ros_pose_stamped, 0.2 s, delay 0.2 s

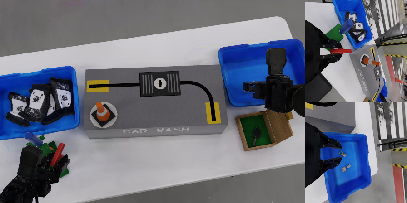R 537 -352 92, 50 -9 -86, -17 -98 0, 37. L 381 317 133, 57 -33 -75, -49 -87 0, 21. Camera 139 71 1118, 36 -6 -93, -16 -99 0
right_pose: {position: {x: 0.5373, y: -0.3525, z: 0.0917}, orientation: {x: 0.962, y: -0.084, z: 0.260, w: 0.023}}
right_gripper: {position: 0.0367}
left_pose: {position: {x: 0.3807, y: 0.3173, z: 0.1325}, orientation: {x: 0.905, y: -0.238, z: 0.340, w: 0.090}}
left_gripper: {position: 0.0210}

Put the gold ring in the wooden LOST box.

right_pose: {position: {x: 0.5374, y: -0.3525, z: 0.0917}, orientation: {x: 0.962, y: -0.084, z: 0.260, w: 0.023}}
right_gripper: {position: 0.0375}
left_pose: {position: {x: 0.3704, y: 0.3461, z: 0.1292}, orientation: {x: 0.907, y: -0.235, z: 0.340, w: 0.087}}
left_gripper: {position: 0.0000}
